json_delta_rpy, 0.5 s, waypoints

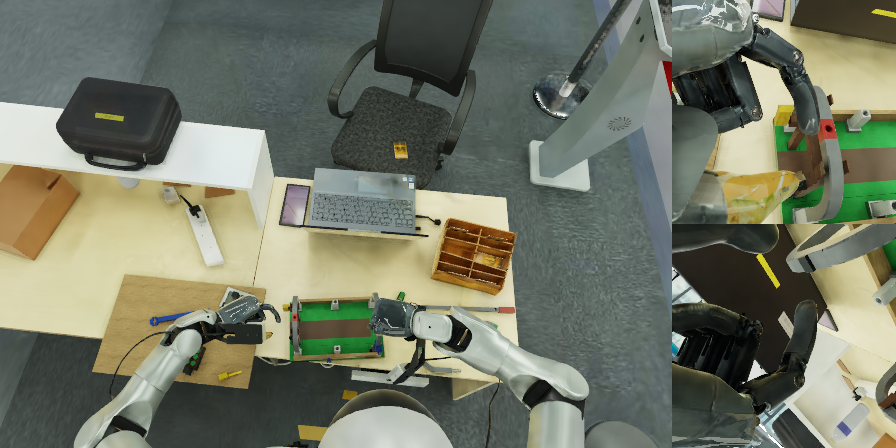R 379 -77 191, 40 10 -91, -4 99 9, 35, tips 26 107 127, 18 148 136, 2 107 74, -19 110 78, -39 109 74. L 348 198 209, -31 -67 -67, -94 33 11, 29, tips 55 -112 115, 58 -148 129, 28 -105 68, 7 -114 72, -12 -119 68. Camera 74 43 1320, 46 1 -89, 5 -100 1

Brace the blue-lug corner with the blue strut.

{"right": {"position": {"x": -52.1, "y": -58.3, "z": 5.6}, "rotation": {"roll": 14.6, "pitch": 27.7, "yaw": -10.9}, "grip": 0.44, "thumb": {"thumb_x": 0.1, "thumb_y": 0.3, "thumb_z": -0.1}, "index": {"index_x": 0.0, "index_y": -0.5, "index_z": -0.1}, "ring": {"ring_x": 0.0, "ring_y": 0.0, "ring_z": -0.1}}, "left": {"position": {"x": 31.2, "y": 100.9, "z": -55.5}, "rotation": {"roll": 28.4, "pitch": -7.5, "yaw": 14.9}, "grip": 0.27, "index": {"index_x": 0.0, "index_y": -0.1, "index_z": 0.0}, "ring": {"ring_x": 0.0, "ring_y": 0.0, "ring_z": -0.1}}}
